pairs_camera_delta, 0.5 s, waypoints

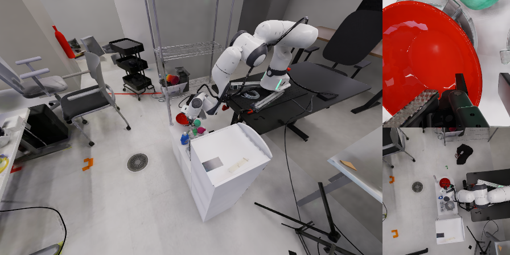R -19 -47 1202, -15 31 94, 33 91 -24, 33. Camera 951, 0 -68 -73

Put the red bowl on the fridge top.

position x=-13 y=+13 z=+27 rotation rx=-1.1 ry=-0.7 rz=+0.0 grip=-1
